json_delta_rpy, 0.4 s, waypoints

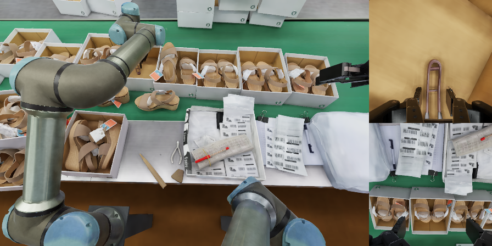R 373 -376 406, 46 0 -89, 2 100 1, 87. L 817 306 18, -8 16 -98, -40 90 18, 39. Camera 68 -3 757, 46 2 -89, 3 -100 -1

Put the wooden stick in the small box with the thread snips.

{"left": {"position": {"x": -7.0, "y": -1.8, "z": 108.2}, "rotation": {"roll": -0.3, "pitch": -0.2, "yaw": 0.3}}}
